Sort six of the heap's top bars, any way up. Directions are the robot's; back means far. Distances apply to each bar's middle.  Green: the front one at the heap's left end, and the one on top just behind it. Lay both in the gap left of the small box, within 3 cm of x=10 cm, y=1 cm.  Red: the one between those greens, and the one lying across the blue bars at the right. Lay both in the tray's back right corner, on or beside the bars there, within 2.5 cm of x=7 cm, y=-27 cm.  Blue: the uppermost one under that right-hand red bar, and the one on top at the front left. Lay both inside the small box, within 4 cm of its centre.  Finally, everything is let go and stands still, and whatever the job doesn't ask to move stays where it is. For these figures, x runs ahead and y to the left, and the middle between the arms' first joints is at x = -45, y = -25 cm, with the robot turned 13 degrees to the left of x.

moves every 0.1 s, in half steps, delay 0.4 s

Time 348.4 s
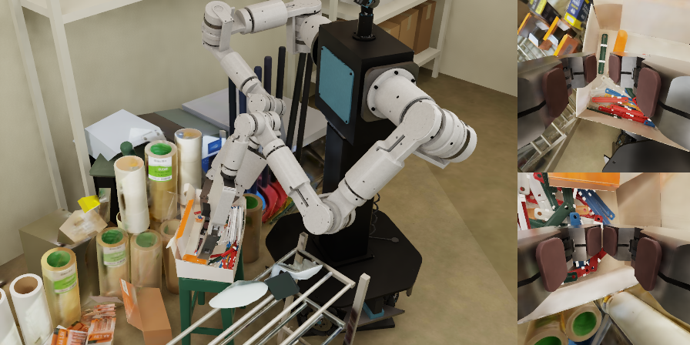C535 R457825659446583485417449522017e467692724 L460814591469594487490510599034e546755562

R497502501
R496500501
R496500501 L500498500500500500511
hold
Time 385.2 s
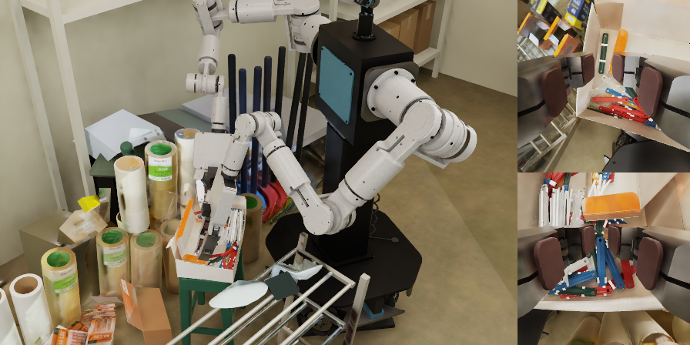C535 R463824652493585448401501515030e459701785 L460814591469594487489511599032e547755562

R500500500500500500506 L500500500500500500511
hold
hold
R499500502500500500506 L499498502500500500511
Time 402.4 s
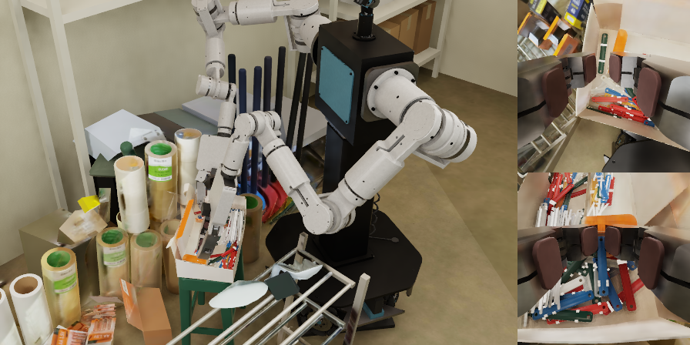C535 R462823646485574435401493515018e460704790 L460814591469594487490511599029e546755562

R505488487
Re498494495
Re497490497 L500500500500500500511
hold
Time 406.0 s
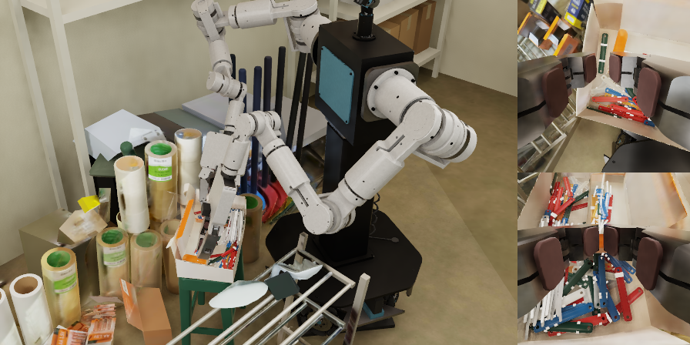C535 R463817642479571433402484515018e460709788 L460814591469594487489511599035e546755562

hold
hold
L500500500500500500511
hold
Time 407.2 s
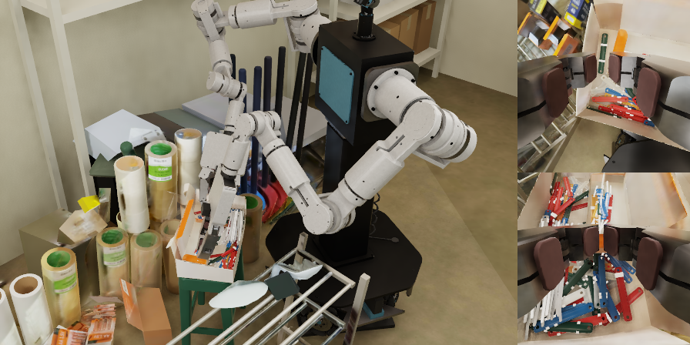C535 R463817642479571433402484515018e460709788 L460814591469594487489510599034e546755562

hold
hold
L500500500500500500511
hold
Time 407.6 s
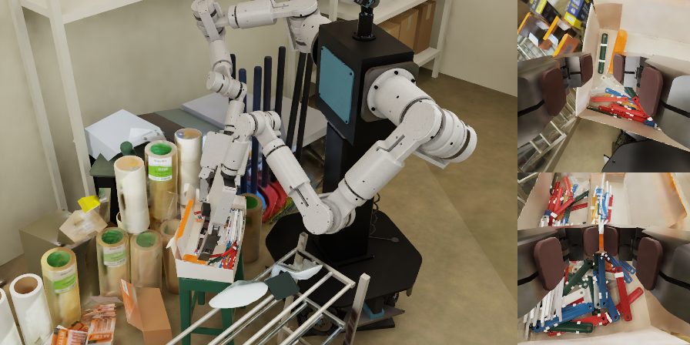C535 R463817642479571433402484515018e460709788 L460814591469594487490510599038e546755562

hold
L500500500500500500511
hold
hold
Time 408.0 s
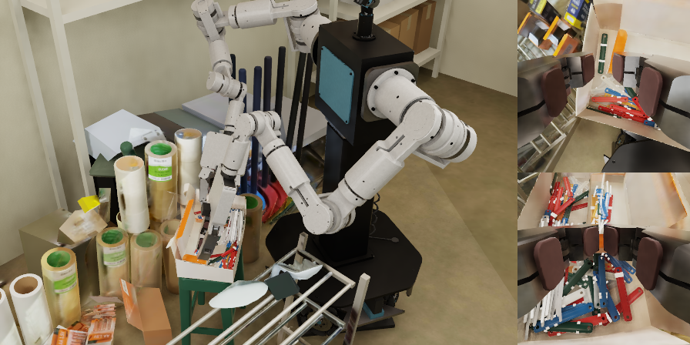C535 R463817642479571433402484515018e460709788 L460814591469594487490510599033e546755562

L500502500500500500511
hold
hold
L500500500500500500511
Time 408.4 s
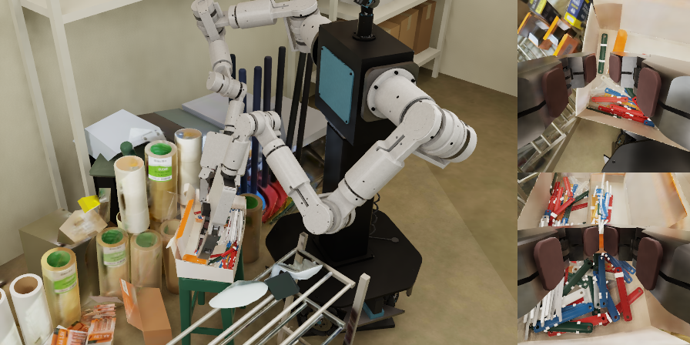C535 R463817642479571433402484515018e460709788 L460814591469594487490510599035e546755562

hold
hold
L500498500500500500511
hold
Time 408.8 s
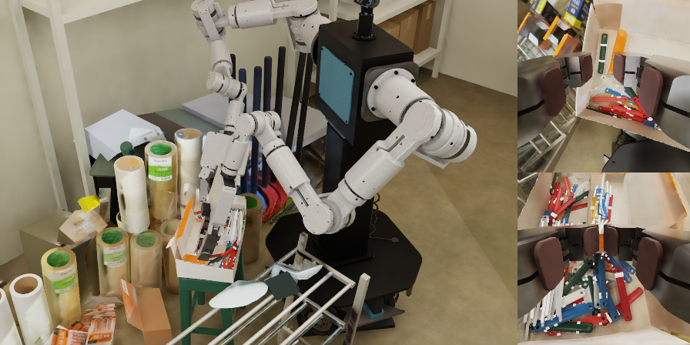C535 R463817642479571433402484515018e460709788 L460814591469594487490510599038e546755562

hold
L500500500500500500511
hold
hold
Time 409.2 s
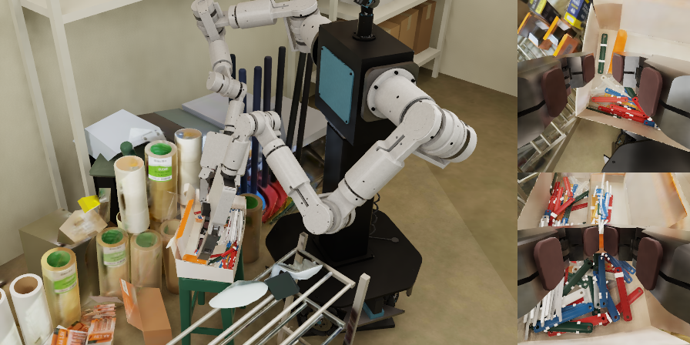C535 R463817642479571433402484515018e460709788 L460814591469594487490510599032e546755562

L500502500500500500512
hold
hold
L500500500500500500510
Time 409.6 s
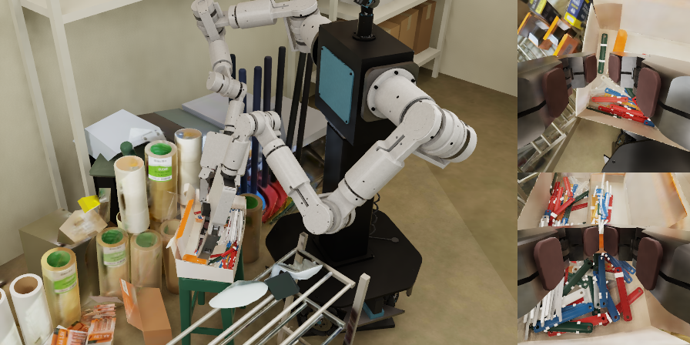C535 R463817642479571433402484515018e460709788 L460814591469594487490510599034e546755562

hold
hold
L500500500500500500512
hold
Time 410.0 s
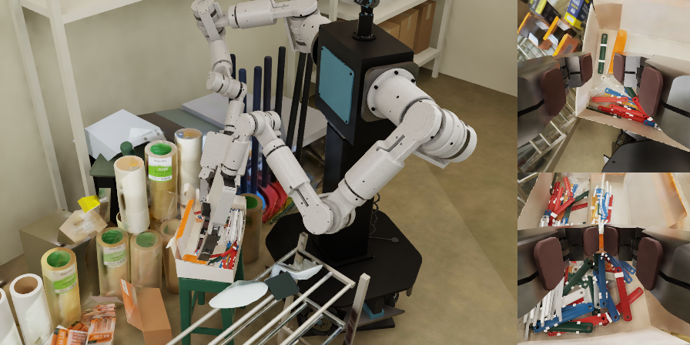C535 R463817642479571433402484515018e460709788 L460814591469594487490510599038e546755562

hold
L500500500500500500511
hold
hold
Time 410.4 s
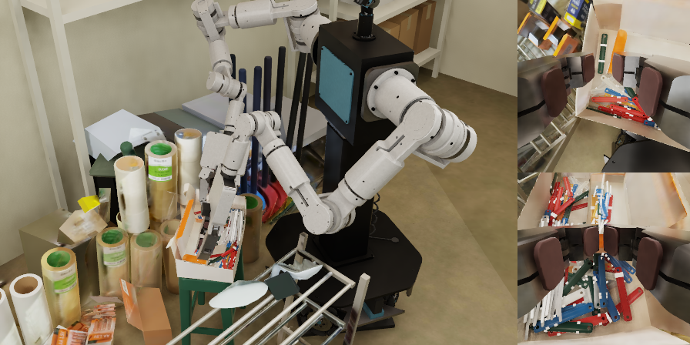C535 R463817642479571433402484515018e460709788 L460814592469594487490510599033e546755562

L500498500500500500511
hold
hold
L500500500500500500511
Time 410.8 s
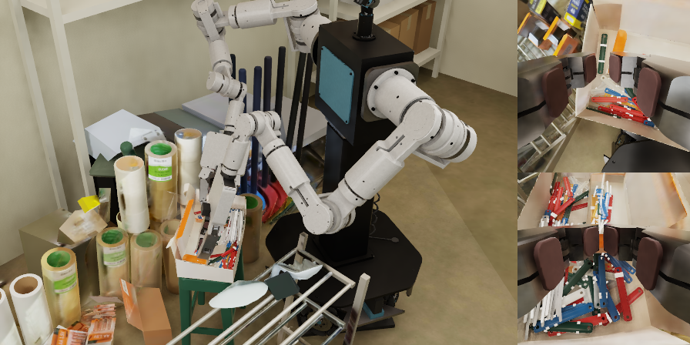C535 R463817642479571433402484515018e460709788 L460814592469594487490510599035e546755562

hold
hold
L500500500500500500511
hold
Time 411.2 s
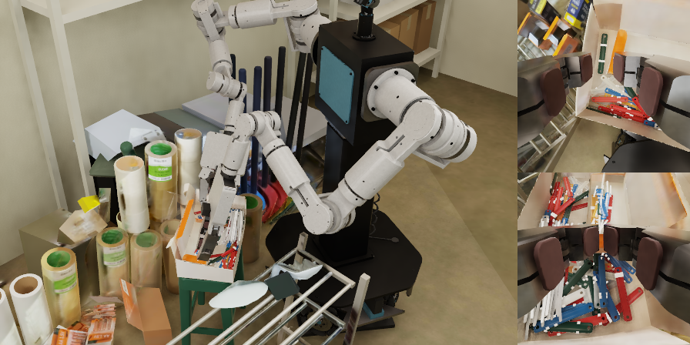C535 R463817642479571433402484515018e460709788 L460814591469594487490510599038e546755562

hold
L500500500500500500511
hold
hold
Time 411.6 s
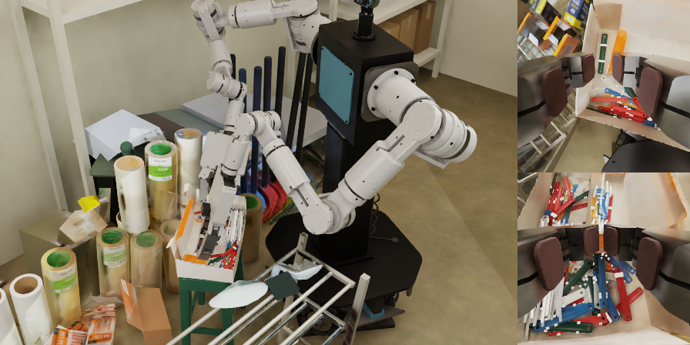C535 R463817642479571433402484515018e460709788 L460814592469594487490510599032e546755562

L500500500500500500512
hold
hold
L500500500500500500510
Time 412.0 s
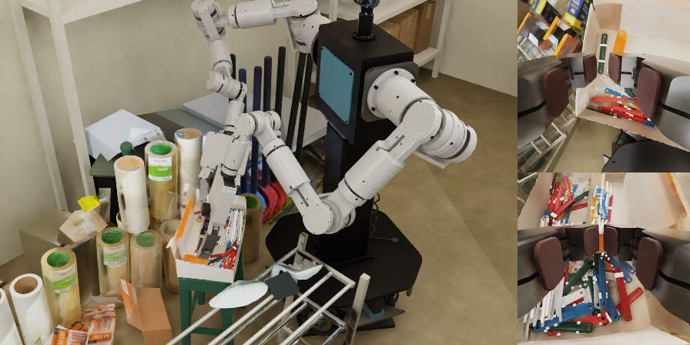C535 R463817642479571433402484515018e460709788 L460814592469594487490510599034e546755562

R503498516511500487540
R505498532522502476540
R496490541527502472519 L500500500500500500512
R504492548534502466506
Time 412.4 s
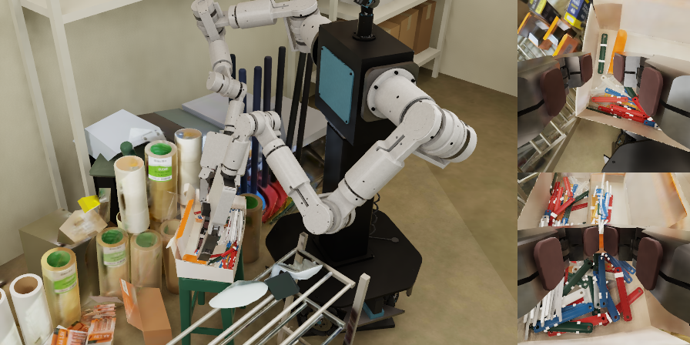C535 R463817642479571433402484515018e460707788 L460814592469594487490510599038e546755562

R499498544527504472500e495464473
R503508539518502479500 L500500500500500500510
R500520528510500489500
R502528513
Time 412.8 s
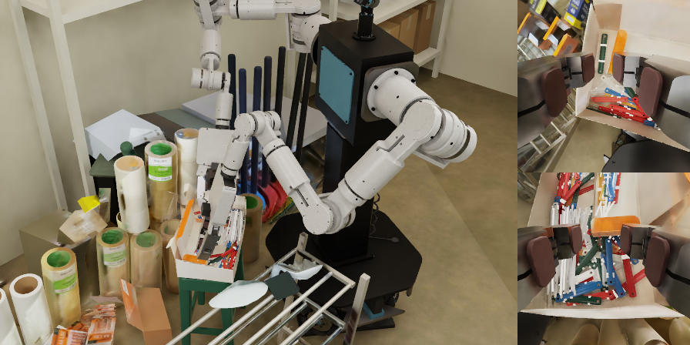C535 R465817650493584447401501514063e458695784 L460814592469594487490510599033e546755562

R502518507 L500500500500500500512
R501506504
hold
L500500500500500500510
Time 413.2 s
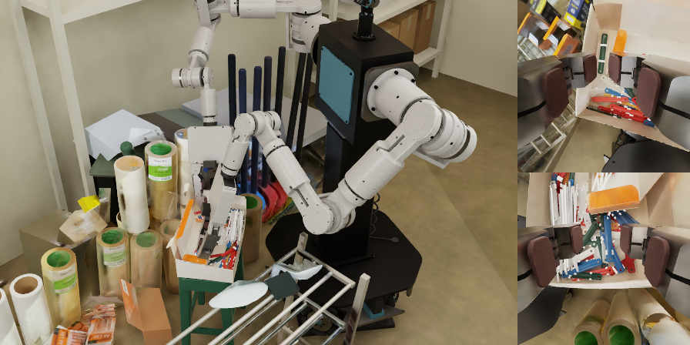C535 R465820657504590457402512516063e458692781 L460814592469594487490510599034e546755562

hold
hold
L500500500500500500512
hold
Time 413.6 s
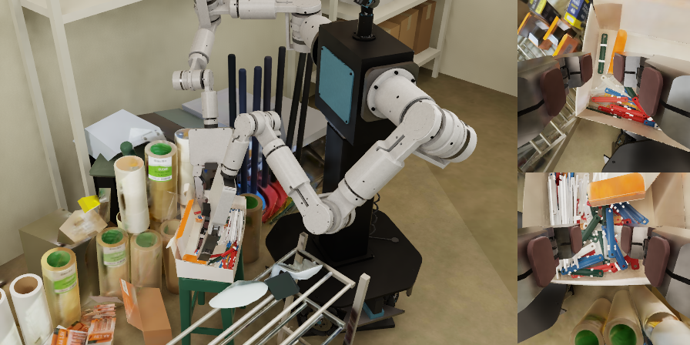C535 R466822658504591458402512516064e458693781 L460814592469594487490510599038e546755562

hold
L500500500500500500510
hold
hold
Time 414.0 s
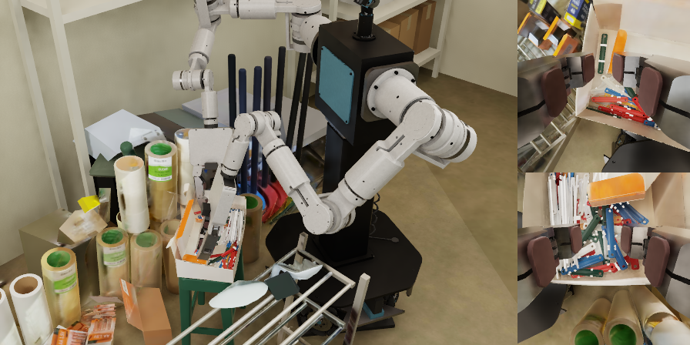C535 R466822658504591458402512516063e458693781 L460814592469594487490510599033e546755562

L500500500500500500512
hold
hold
L500500500500500500510
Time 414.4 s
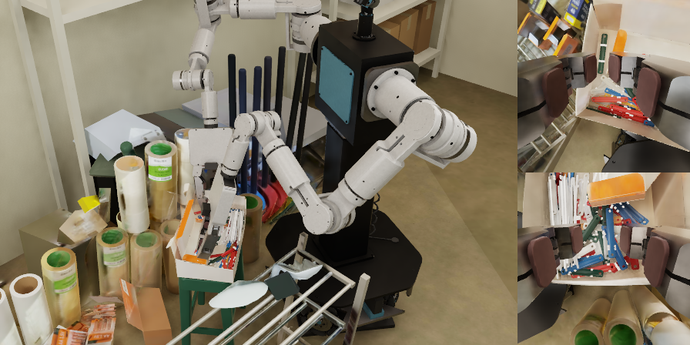C535 R466821658504591458402512516062e458693781 L460814592469594487490510599034e546755562

hold
hold
L500500500500500500512
hold
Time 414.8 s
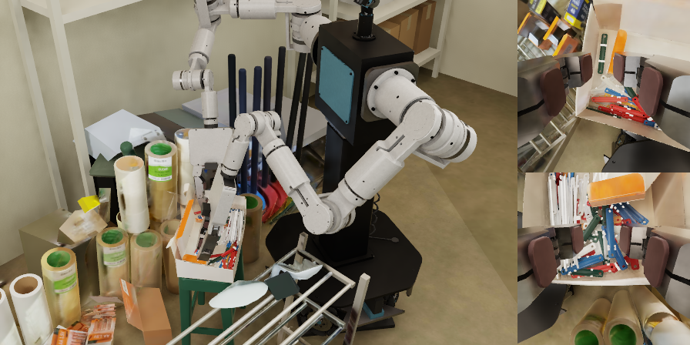C535 R466821658504591458402512516063e458693781 L460814592469594487490510599038e546755562

hold
L500500500500500500511
hold
hold
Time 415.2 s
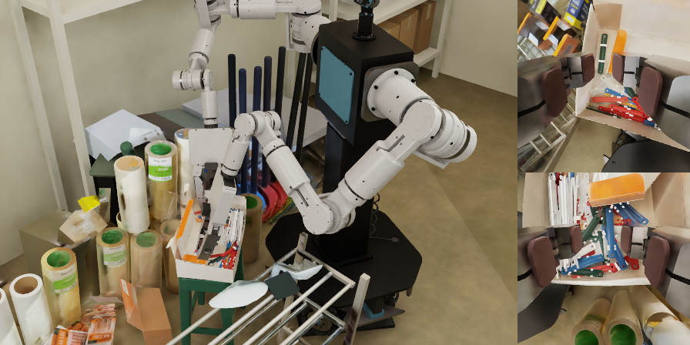C535 R466821658504591458402512516064e458693781 L460814592469594487490510599032e546755562

L500500500500500500511
hold
hold
L500500500500500500511
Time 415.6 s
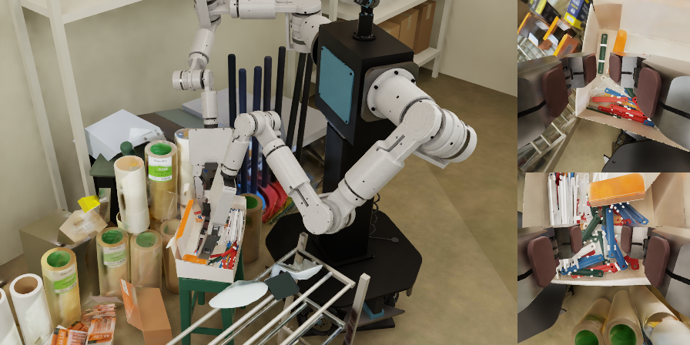C535 R466821658504591458402512516063e458693781 L460814592469594487490510599035e546755562

hold
hold
L501500498500500500511
hold
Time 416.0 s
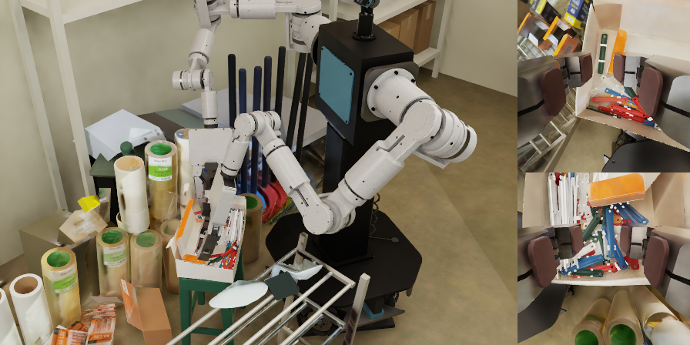C535 R466821658504591458402512516062e458693781 L460814592469594487490510599038e546755562

hold
L500500500500500500511
hold
hold
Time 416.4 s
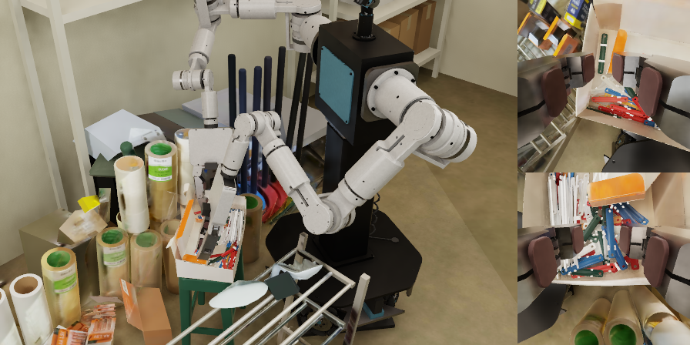C535 R466821658504591458402512516063e458693781 L460814591469594487490510599032e546755562

L500500500500500500511
hold
hold
L500500500500500500511
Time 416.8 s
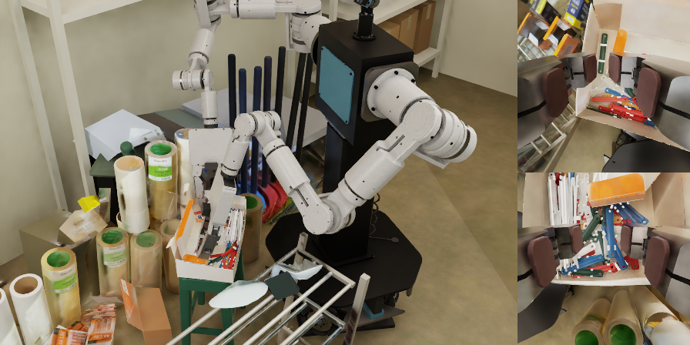C535 R466821658504591458402512516064e458693781 L460814591469594487490510599034e546755562

hold
hold
L500500500500500500512
hold
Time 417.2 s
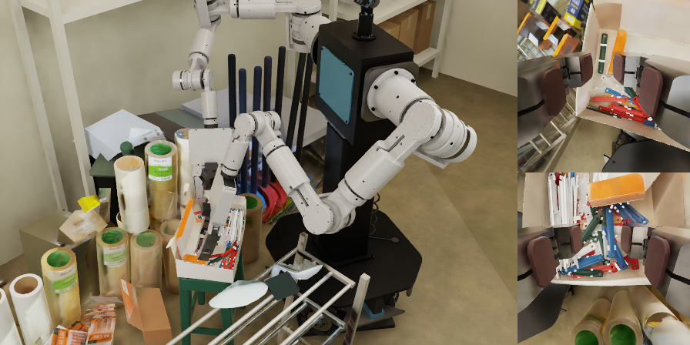C535 R466821658504591458402512516064e458693781 L460814592469594487490510599038e546755562

hold
L500500500500500500510
hold
hold
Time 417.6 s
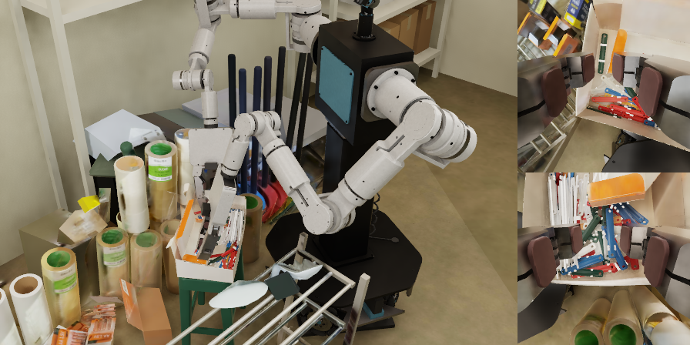C535 R466821658504591458402512516062e458693781 L460814592469594487490510599033e546755562

L500500500500500500512
hold
hold
L499500502500500500511
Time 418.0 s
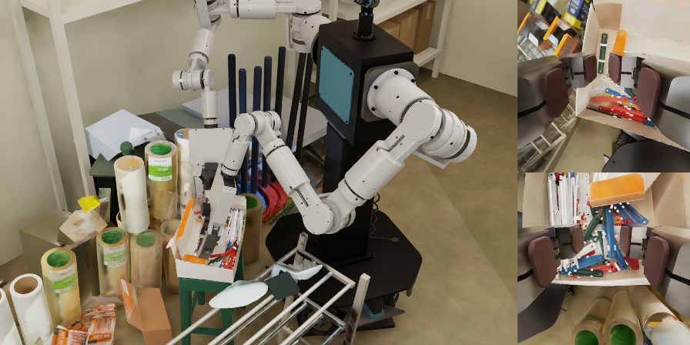C535 R466821658504591458402512516063e458693781 L460814592469594487490510599034e546755562

hold
hold
L501500498500500500511
hold
